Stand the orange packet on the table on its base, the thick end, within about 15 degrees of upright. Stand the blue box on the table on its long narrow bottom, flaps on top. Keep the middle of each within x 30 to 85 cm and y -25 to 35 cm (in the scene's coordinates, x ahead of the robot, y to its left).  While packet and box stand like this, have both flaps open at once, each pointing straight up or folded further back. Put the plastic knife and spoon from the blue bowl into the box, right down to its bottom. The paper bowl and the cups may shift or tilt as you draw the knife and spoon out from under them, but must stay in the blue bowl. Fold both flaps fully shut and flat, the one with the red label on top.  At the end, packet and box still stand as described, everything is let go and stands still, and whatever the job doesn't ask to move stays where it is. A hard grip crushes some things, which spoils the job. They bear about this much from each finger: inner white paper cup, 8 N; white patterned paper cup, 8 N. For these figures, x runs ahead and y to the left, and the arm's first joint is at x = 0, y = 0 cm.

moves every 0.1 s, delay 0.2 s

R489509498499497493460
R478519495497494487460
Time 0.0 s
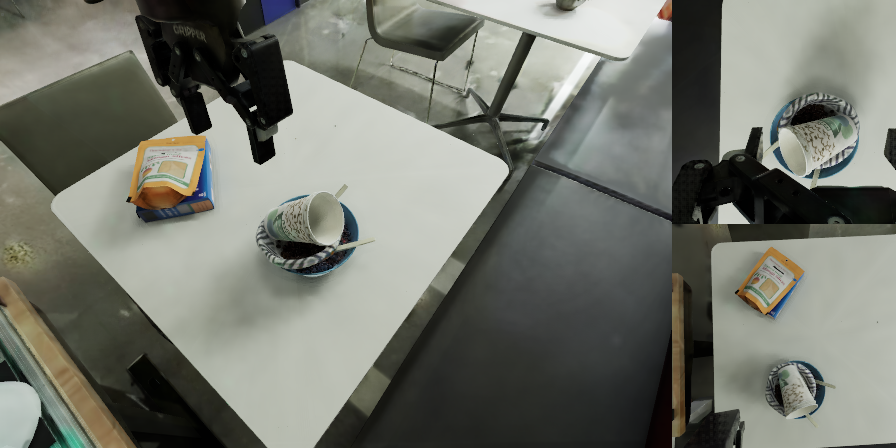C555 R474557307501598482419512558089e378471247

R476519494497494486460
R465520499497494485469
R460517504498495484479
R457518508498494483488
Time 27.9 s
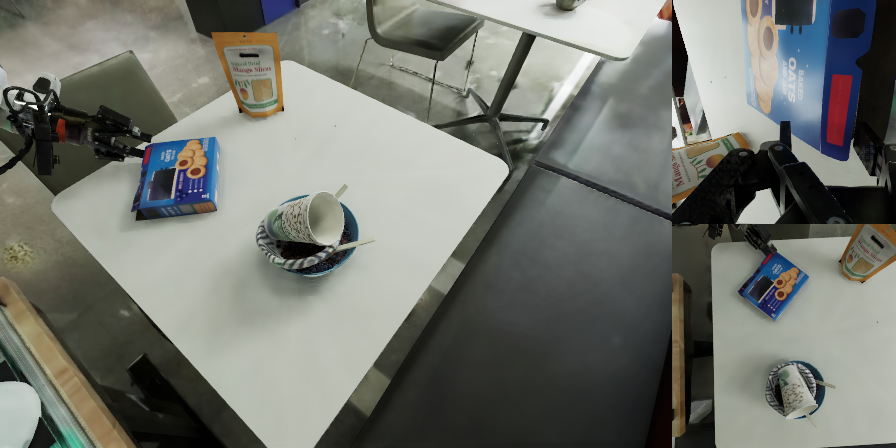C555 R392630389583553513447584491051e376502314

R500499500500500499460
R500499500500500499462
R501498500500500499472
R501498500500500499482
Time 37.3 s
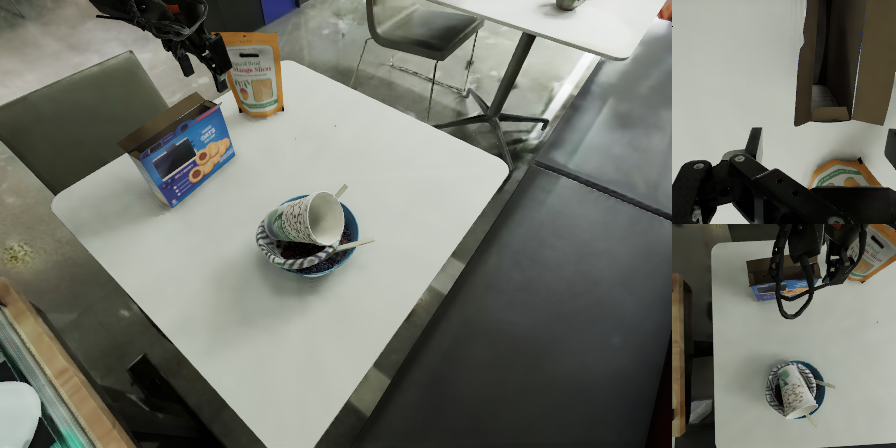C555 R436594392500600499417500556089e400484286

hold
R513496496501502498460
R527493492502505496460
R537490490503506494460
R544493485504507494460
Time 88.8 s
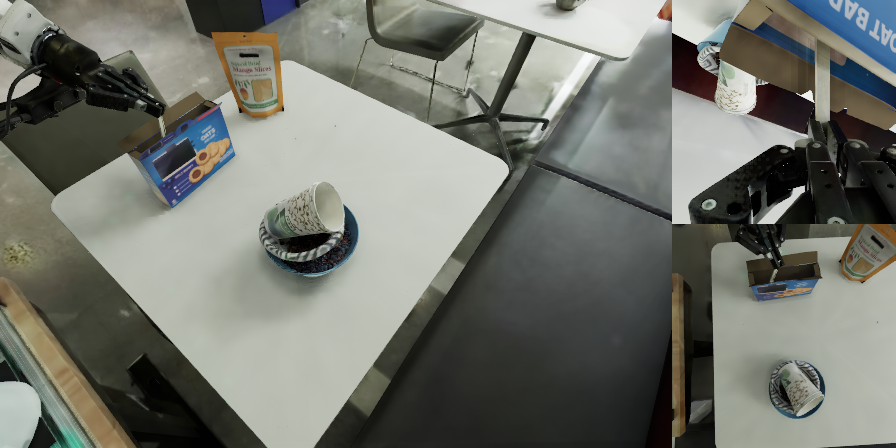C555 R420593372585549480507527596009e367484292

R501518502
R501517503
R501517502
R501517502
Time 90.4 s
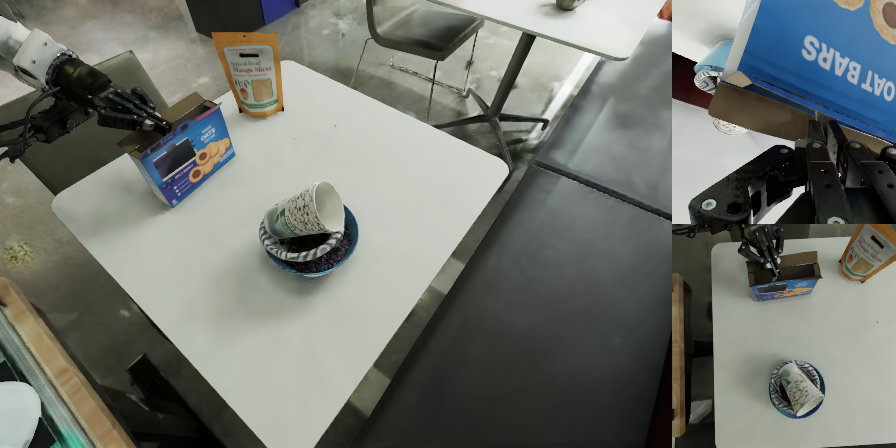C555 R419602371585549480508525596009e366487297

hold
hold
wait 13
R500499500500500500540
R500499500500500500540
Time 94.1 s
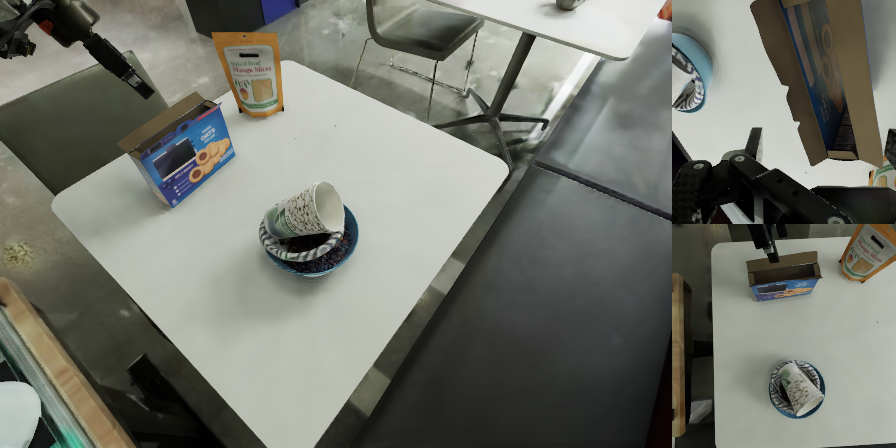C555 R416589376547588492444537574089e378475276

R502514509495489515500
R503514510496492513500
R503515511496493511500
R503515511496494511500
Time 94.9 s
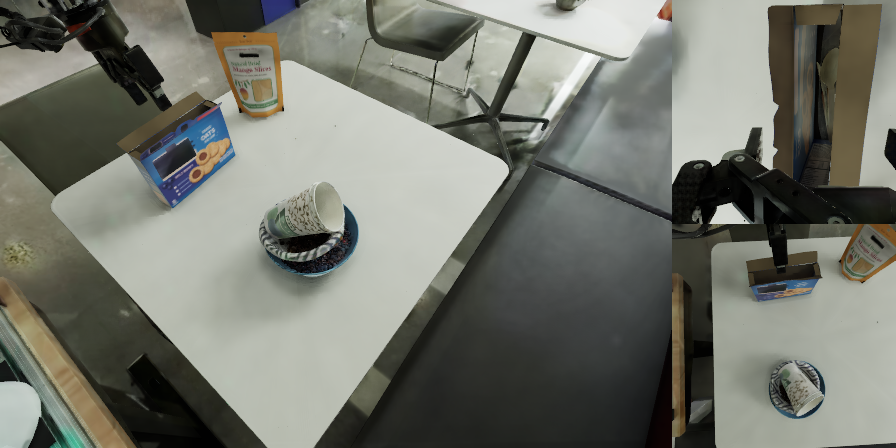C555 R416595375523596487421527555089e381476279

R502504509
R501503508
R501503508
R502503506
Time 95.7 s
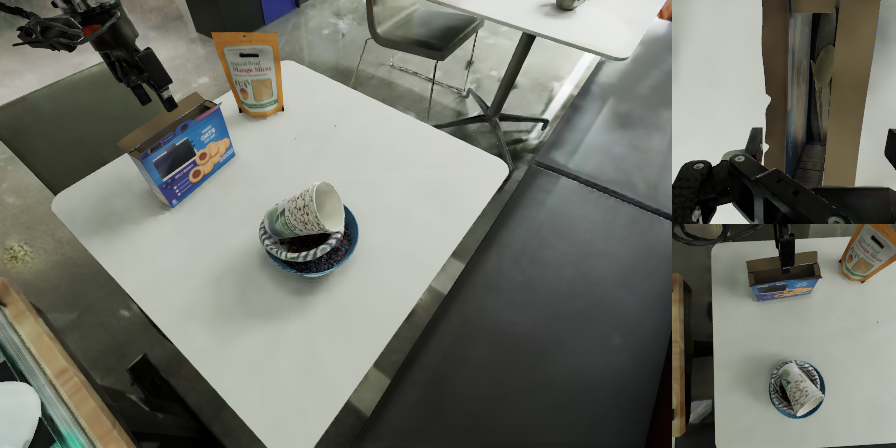C555 R417597378520597486419524554089e381478282

R499499499
R498499499
R498499499
R498499499
R498499499
R499499499
R499499498
R500499498
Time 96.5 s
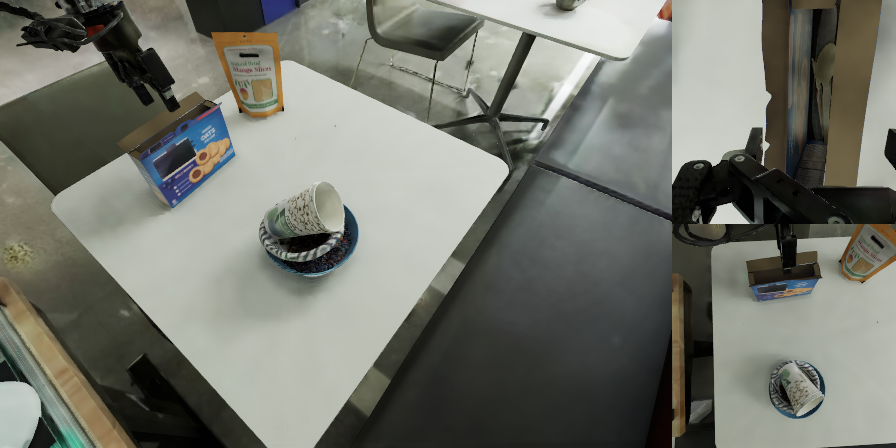C555 R418598378520597486419525554089e381478283

R500499498
R500499498
R499499498
R499499499
R499499499
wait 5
R498508500496500494500
R496514501492500487500
R499518501490500483500
R503521504489500482500
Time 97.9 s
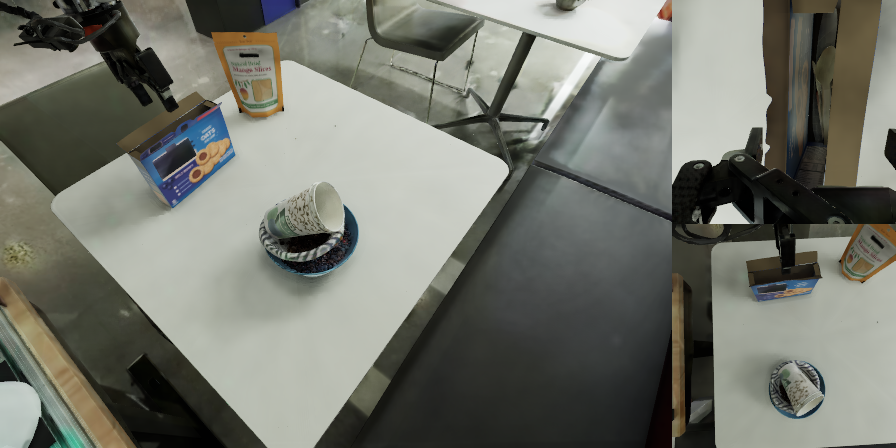C555 R417598377522596484419527553089e380478283

R510516506492500486500
R517510506496501491500
R520501506499501495500
R520493504501501497500
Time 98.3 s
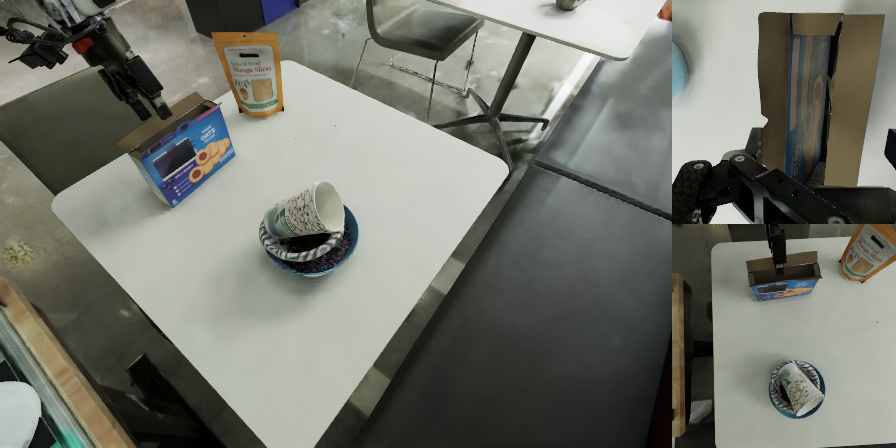C555 R415602374534591476423541549089e378480287

R519490503504501502500
R517489501506500506500
R518491499509499511500
R517495495512499515500
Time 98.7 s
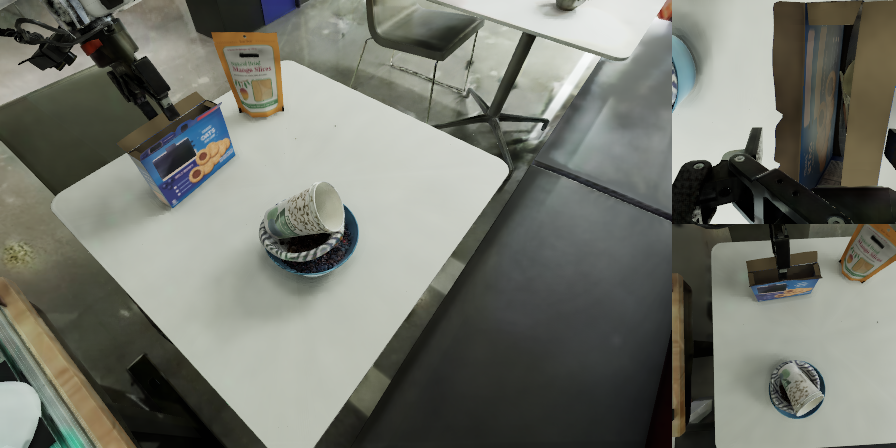C555 R419601374534591476424542550089e379480287

R518500492513499516500
R517504490514499517500
R516510490513499516500
R515514491513499514500
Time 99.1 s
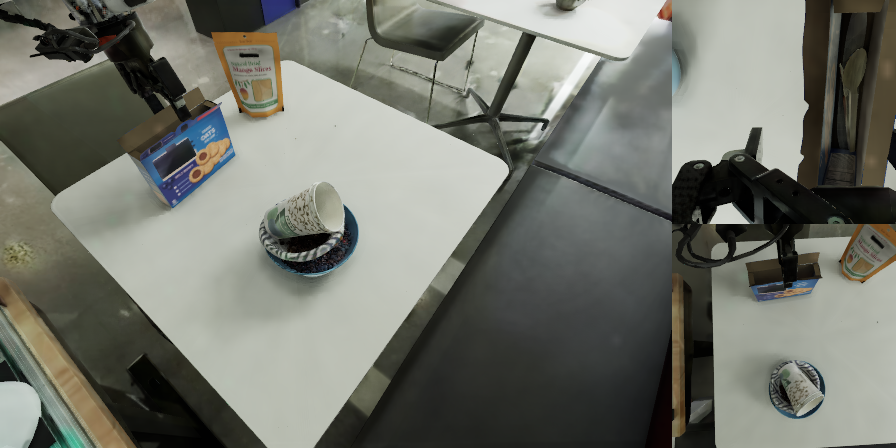C555 R424600373520597484420526554089e382478282

R512519494511499512500
R509522496509499509500
R506520500507499506500
R504518503506499504500
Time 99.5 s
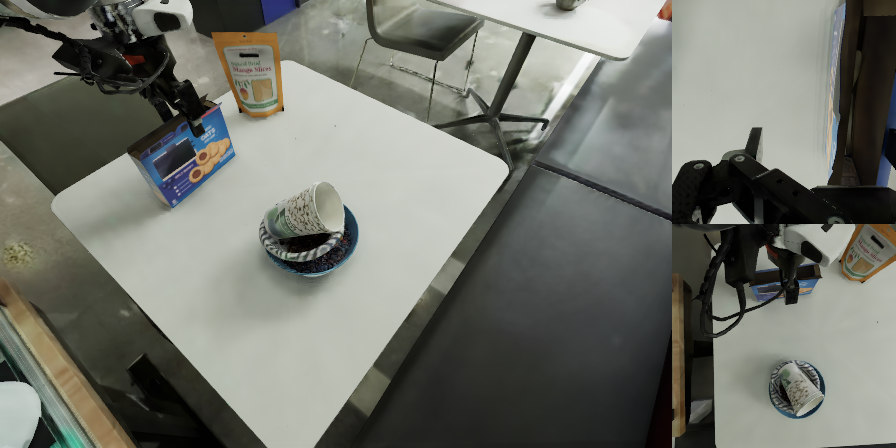C555 R428604369503600495417505556089e385477278

R500505508504499502500
R497494511
R492492516
R488493519
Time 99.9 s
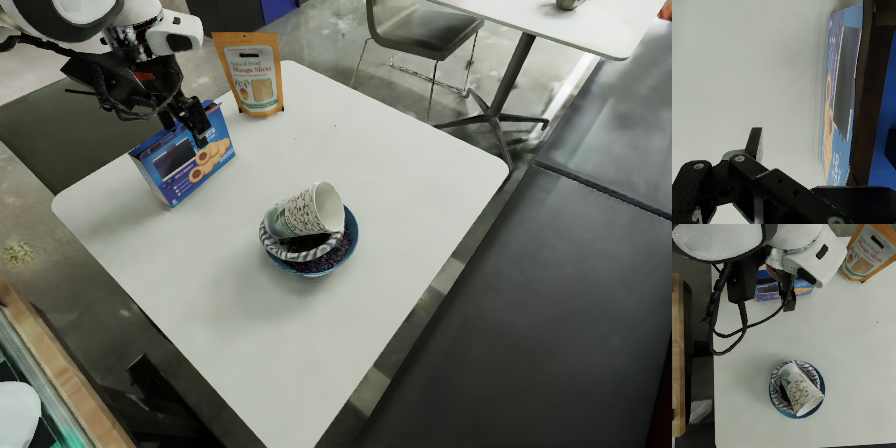C555 R428607368499600498417500556089e386477278

R486496520
R487499518
R490500516
R494502514
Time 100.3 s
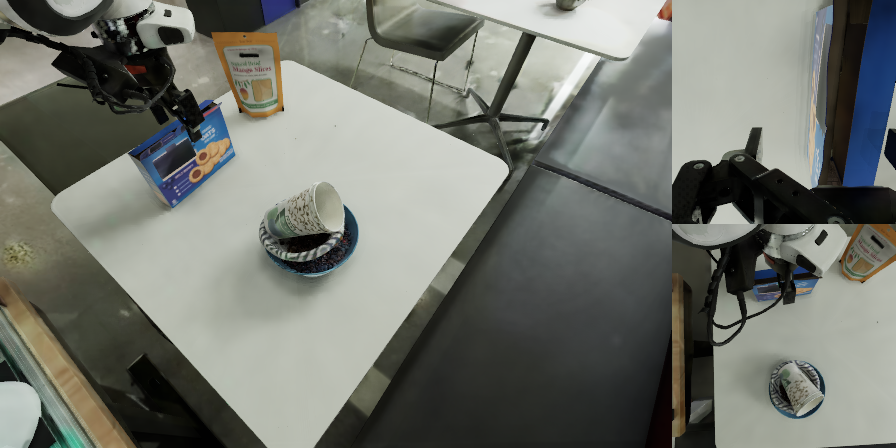C555 R424605371499600500416500554089e385476278

R496505514
R497507514
R496509514
R497509514
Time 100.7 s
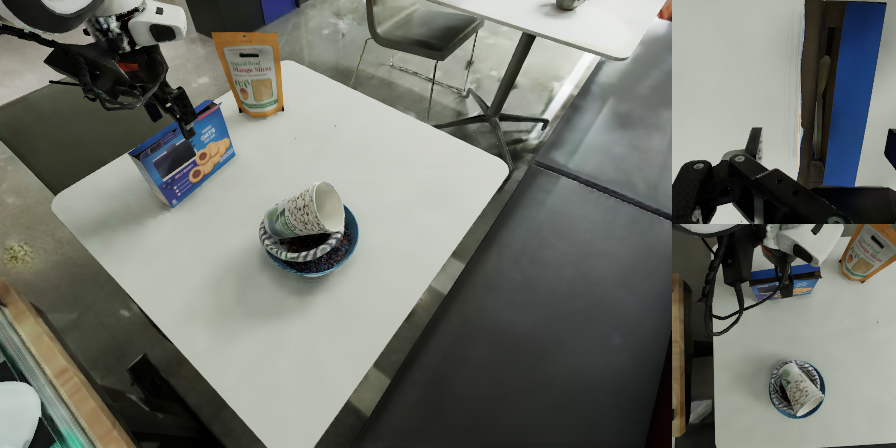C555 R421605372499600500416499554089e385476278

R499508514
R501507514
R503506514
R504505514
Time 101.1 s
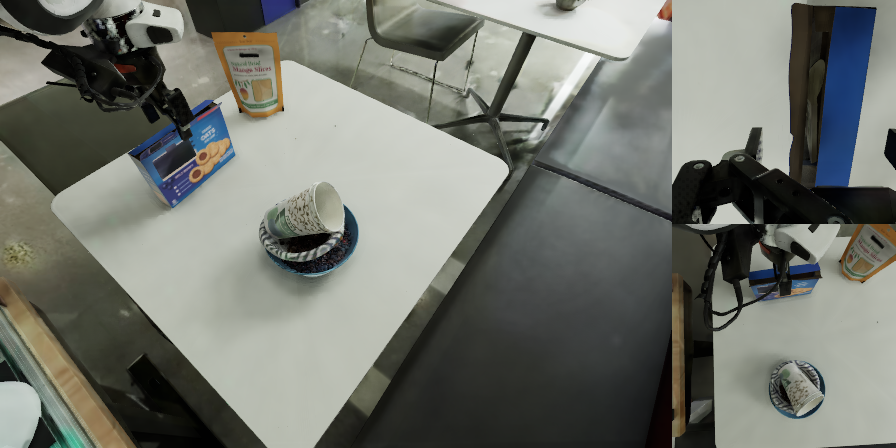C555 R419606372499600499416499554089e384477279

R504505514
R503505512
R503505508
R503503504
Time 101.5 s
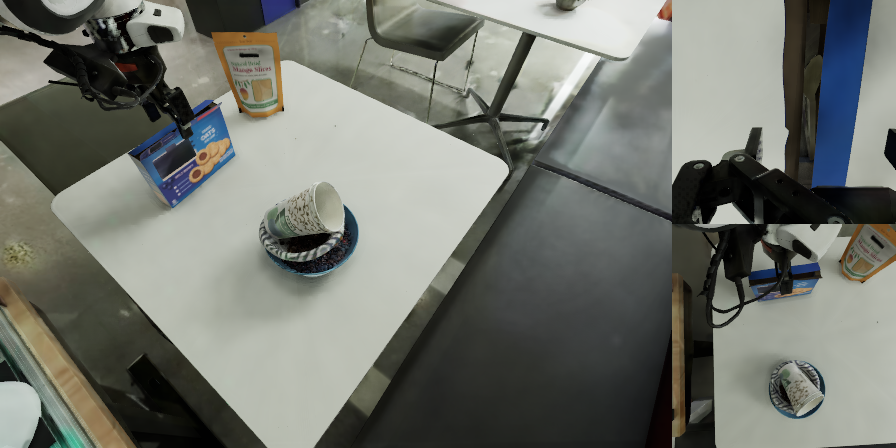C555 R420606374499600500416499555089e384477280

R503501501
R502499499
R501497498
R499497498
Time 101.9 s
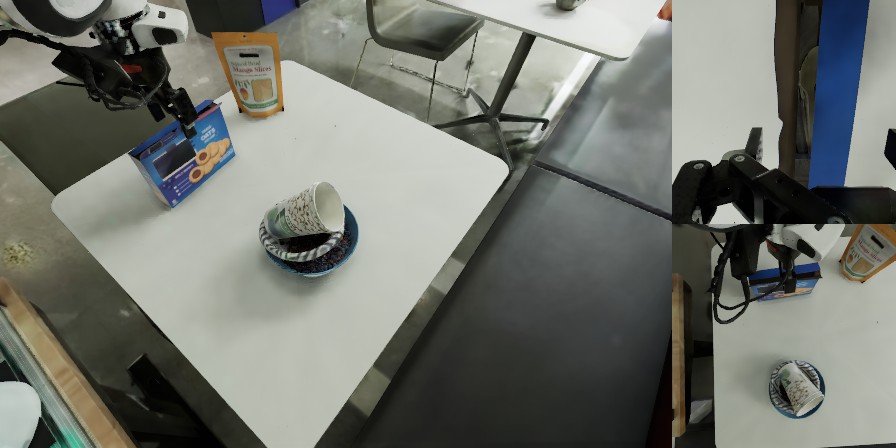C555 R420608376500600500417500556089e385478282

R498498498
R498498498
R498498498
R499498498
R499498498
R499498498
R499498497
R499499497
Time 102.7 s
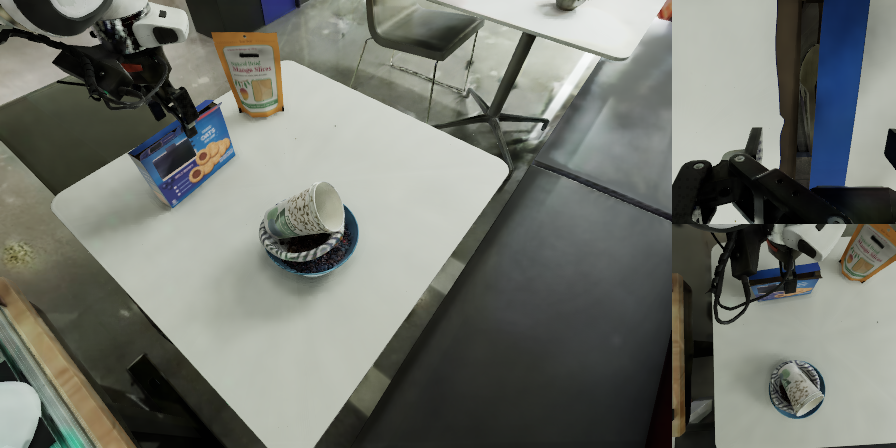C555 R420608376500600500417500556089e385478282

R499500497
R499501496
R499501497
R499501498
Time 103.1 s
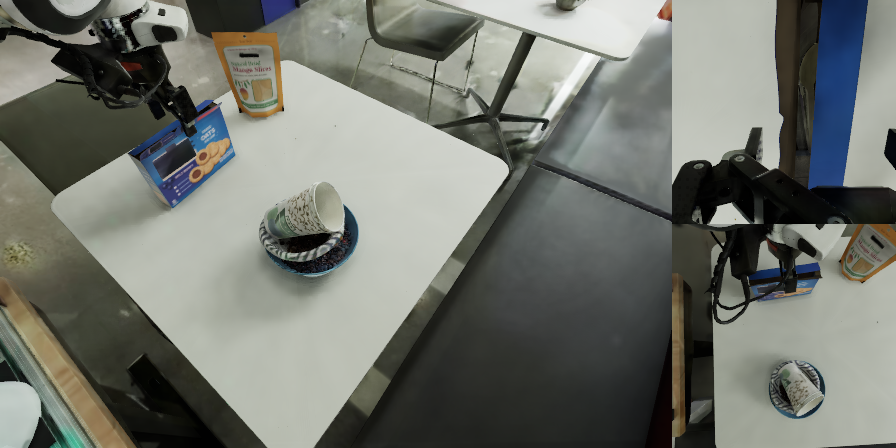C555 R420607376500600500417500556089e385478282

hold
hold
hold
hold
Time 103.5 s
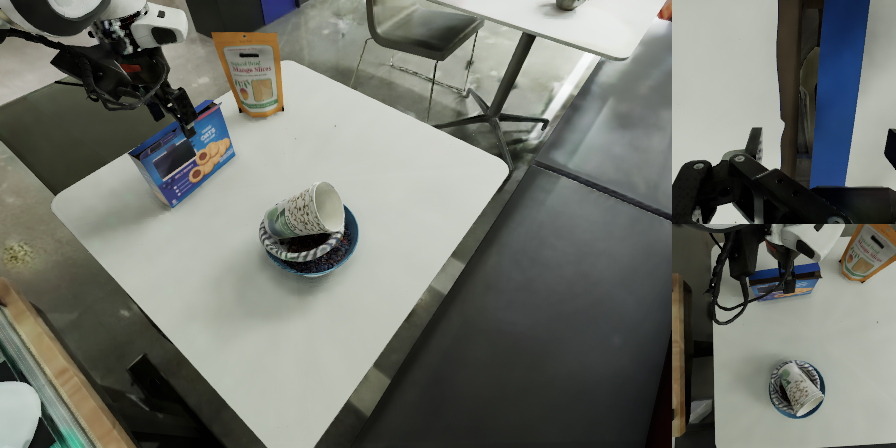C555 R420607376500600500417500556089e385478282

R500498500500499500460
R500496500500499500460
R500495501495499493460
R500494500490500486470
R499494502486500481480
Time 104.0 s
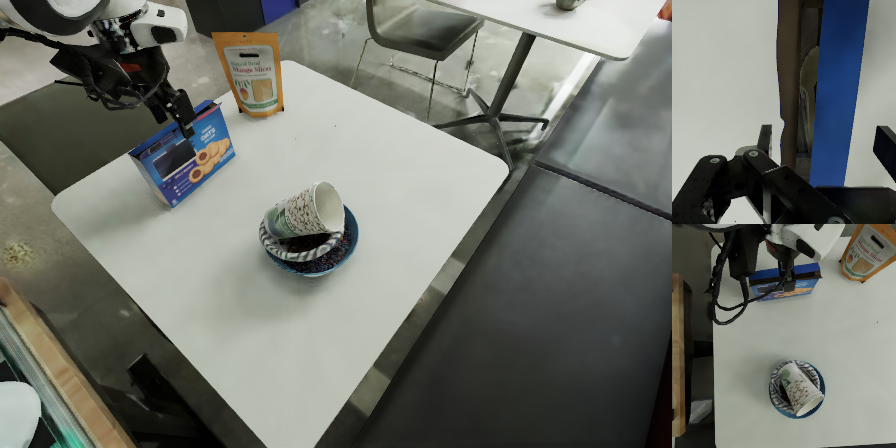C555 R420607376500600500417500555072e384478282

R498494506485501478490
R500495509485502476500
R503498510485502475500
R505501512484502475500
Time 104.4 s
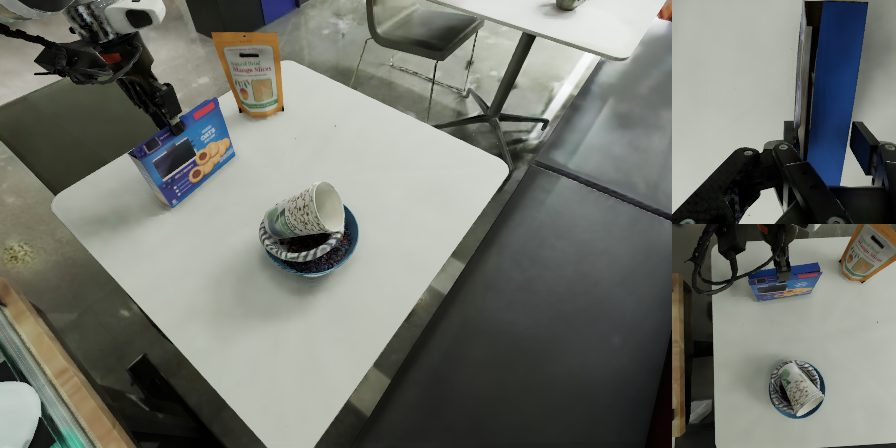C555 R418605374516598488417520552046e382478282

R506503513484502474500
R505505516488502480500
R503507518492502485500
R503510518496502490500
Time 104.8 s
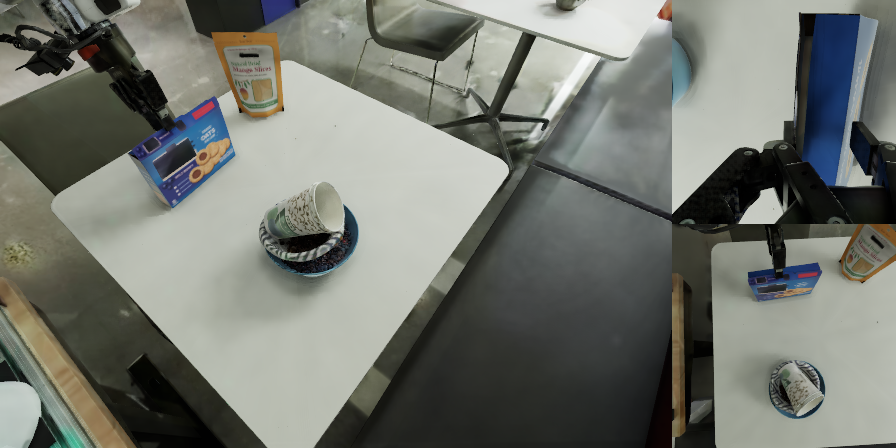C555 R417603373536590475424544548046e378481288

R504511516498501493500
R505511513499501494500
R505511511499501495500
R504510511500501495500
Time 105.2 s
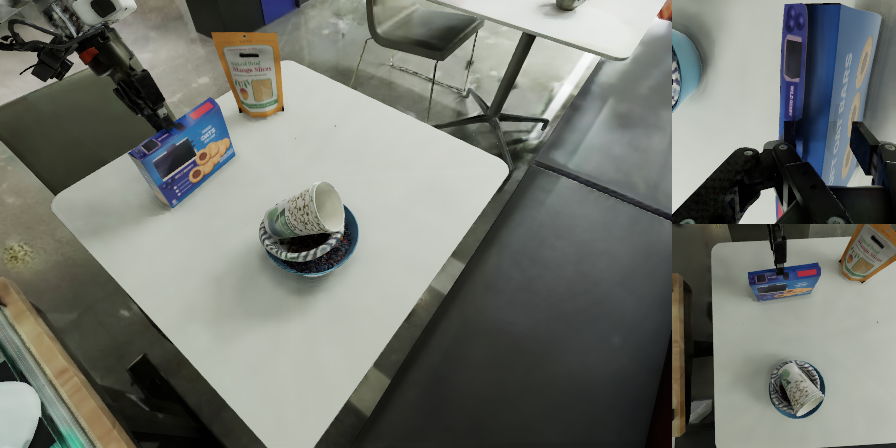C555 R416606375542586470427551546046e376484294

R504508511500501495500
R503495511501501497500
R502483512
R503468525503500501500
